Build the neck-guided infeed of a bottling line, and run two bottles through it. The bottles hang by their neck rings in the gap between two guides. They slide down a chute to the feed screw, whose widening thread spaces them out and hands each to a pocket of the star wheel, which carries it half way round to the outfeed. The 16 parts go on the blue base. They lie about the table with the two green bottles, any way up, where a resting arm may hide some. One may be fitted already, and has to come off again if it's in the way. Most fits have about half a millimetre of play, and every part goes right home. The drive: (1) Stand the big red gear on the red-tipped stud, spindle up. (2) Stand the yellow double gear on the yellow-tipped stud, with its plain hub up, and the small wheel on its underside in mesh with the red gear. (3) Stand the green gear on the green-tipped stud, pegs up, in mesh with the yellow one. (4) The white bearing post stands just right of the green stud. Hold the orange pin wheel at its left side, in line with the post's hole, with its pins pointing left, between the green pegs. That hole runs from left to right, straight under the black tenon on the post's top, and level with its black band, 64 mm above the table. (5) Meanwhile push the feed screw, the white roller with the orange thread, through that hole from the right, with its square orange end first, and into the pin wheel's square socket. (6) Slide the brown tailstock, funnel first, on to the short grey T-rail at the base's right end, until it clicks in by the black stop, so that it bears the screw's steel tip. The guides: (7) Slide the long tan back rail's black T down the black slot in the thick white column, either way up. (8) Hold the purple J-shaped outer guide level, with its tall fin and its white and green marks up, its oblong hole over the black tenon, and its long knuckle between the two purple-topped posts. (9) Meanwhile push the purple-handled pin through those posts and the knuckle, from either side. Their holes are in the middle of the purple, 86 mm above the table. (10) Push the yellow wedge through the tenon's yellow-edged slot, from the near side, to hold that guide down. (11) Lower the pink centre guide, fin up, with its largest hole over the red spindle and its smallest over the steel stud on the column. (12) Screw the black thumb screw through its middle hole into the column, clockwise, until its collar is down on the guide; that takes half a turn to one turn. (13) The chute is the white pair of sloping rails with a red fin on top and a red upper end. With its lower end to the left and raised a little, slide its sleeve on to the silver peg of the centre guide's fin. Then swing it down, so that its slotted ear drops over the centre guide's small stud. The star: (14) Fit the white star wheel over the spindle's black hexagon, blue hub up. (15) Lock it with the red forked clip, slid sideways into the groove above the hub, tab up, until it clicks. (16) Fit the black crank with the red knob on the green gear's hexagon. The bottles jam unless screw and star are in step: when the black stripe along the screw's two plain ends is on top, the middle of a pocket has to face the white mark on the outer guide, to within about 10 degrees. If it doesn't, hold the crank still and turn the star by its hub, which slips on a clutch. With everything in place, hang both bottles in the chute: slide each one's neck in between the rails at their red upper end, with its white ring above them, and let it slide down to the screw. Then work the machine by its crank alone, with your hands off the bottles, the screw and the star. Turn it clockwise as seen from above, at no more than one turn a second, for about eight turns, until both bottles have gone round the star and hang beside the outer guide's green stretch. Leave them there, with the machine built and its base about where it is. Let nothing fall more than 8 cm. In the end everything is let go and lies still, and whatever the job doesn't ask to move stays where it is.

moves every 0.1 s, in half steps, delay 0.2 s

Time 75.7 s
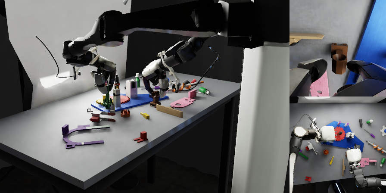C518 R510599597503600503424500565034 L460594582531594485548498588014

R531460556484514533500 L489432509509496504500
R545474578486518530500 L491428513515492506500
R550486585489518522500 L518456527517494504505
R549490583495516518500 L542484542512496504505
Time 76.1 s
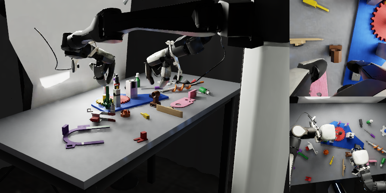C518 R510591600481598490428493569034 L459585583531594489547495588014

R541488573495514518500 L557502548509498501505
R540490568494510515500 L565502553510498500507
R539490567494508515500 L562504551508494499507
R539488567497508515500 L562504551507492500506
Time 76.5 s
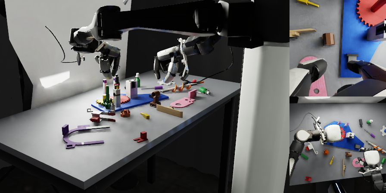C518 R517588610465592483436489576034 L466580591530595498543488590015

R532494555499506509500 L548504539506496499505
R532494555500504507500 L549502537506494499507
R531490556497502510500 L554504545504488501507
R535490564499502509500 L560504550506486499506
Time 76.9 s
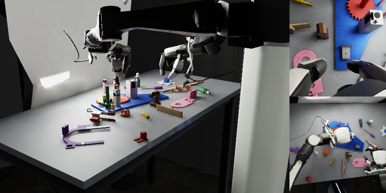C518 R522586619453586478439487579034 L477580601530595505538483591018

R528496554 L545504534504494501505
R527494551502500501496 L545500534503492500508
R526490546495498507500 L549498545503486500507
R534492556497496505500 L556496552504484501506
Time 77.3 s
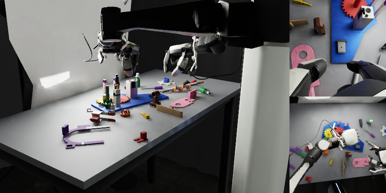C518 R526585626448581474440487579034 L485581608529595510531480593021

R527494551 L549496537503492500505
R529494552504498498500 L552498537501490498508
R528490547497496500500 L551502546500486500507
R532490555497494498500 L558502553500482500506
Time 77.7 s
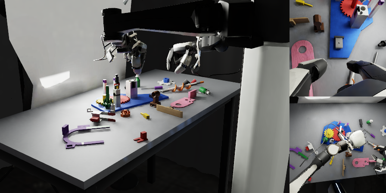C518 R530583632446578469439489578034 L493580615528595514523479595023

R525492547 L549500537500492500505
R526492550501498496500 L553500535498490499506
R527490548493496495500 L550504543499486502505
R533492558496494492500 L553506553498482503505
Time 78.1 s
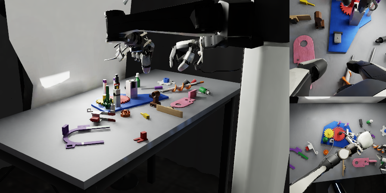C518 R534581639446575462436493577034 L503581624527595517513479597026

R523492548 L548502536500490500500
R526490550500500493500 L552506537498488499500
R529488550493500493500 L544512546497484508500
R536490560494498488500 L550516555495478504500
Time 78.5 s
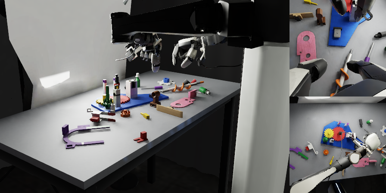C518 R538580646449574457434498575034 L511581631526595518504480598027

R534486566496500488500 L565526551493480503500
R532488562499502487500 L563538547489480505500
R528488554499502487500 L557544540488480504500
R527490548498502489500 L549554532486478502500
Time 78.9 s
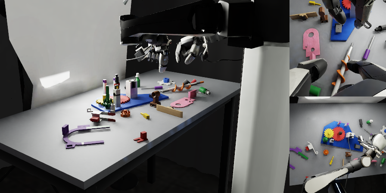C518 R543578654453573451434508575034 L519585640519596518490483598027

R523490543500504490500 L537554524487478505500
R519494533503502492500 L524540515489484505500
R514494525502502494500 L517534510492488504500
R515496520502502494500 L513532509492488504500
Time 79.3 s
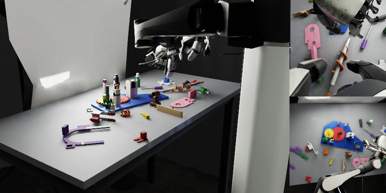C518 R547576662457575449436515576034 L526594646515598513476491597027

R512496518 L507528505494490505500
R511498515501502496500 L506526502495490504500
R508498513 L506522502493492503500
R506498512501500496500 L504518501495494504500
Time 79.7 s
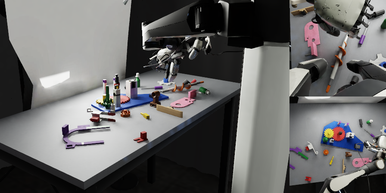C518 R549575665458576450438516577034 L528599648511599509469495595027

R507498510 L504516501
R507498510 L503518500499496502500
R505496511501500498500 L503518500
R506498509 L503514500
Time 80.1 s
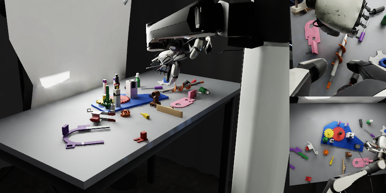C518 R551575667459576450439518577034 L528602648509599507465496594027

R504498505 L503510500
L502508501
L500506500
L501504498
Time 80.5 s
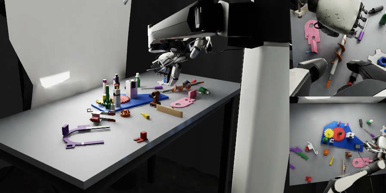C518 R551575668459576450439518577034 L528604648509599507464496593027

L503504500
hold
hold
hold
hold
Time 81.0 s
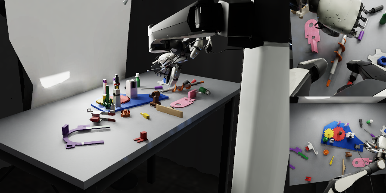C518 R551574668459577450439518577034 L528604648509599507464496593027

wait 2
L500512500
L503524500
L503524500
L503520500
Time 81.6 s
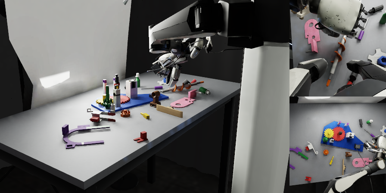C518 R551574668460577450439518577034 L529606648509599508464496593027

L502516501
L500512500
L500512500
L500514500
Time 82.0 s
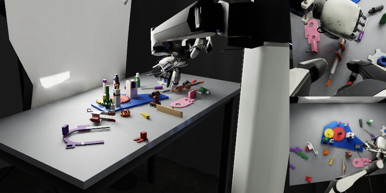C518 R551574668460577450439518577034 L529610648509599507464496593027

L502512501
L502510501
L500508500
L500506500
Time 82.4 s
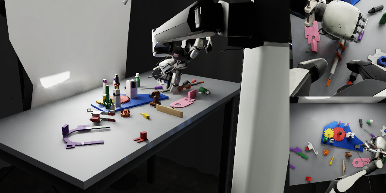C518 R551574668460577450439518577034 L529612648509599507464496593027

L500504500500502500470
L500502500500502500470
L500500500500500500482
L498500499500500500491
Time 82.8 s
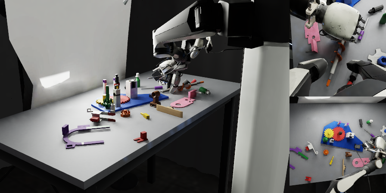C518 R551574668460577450439518577034 L529613648509599507465497594017

L498500499500500500491
L500500500500500500491
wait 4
L496474502
L493450503
L494426498507504497491
L493414495511508495491
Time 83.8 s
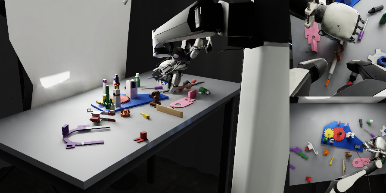C518 R551574668460577450439518577034 L530612648510599506465498594014

L493442493507508497491
L494460474500506490491
L496464453494506481491
L496466453489502470491
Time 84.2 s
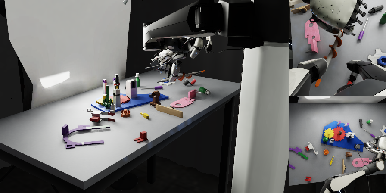C518 R551574668460577450439518577034 L529599646513599509470495595014

L491468467484494467491
L489474477484490464491
L489478480485488462491
L493480483487488464491
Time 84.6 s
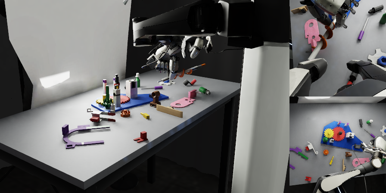C518 R551574668460577450439518577034 L529594638530595500470509595014

L491480481487486464491
L494480484488486462491
L496480485489488460491
L494484484491486461491
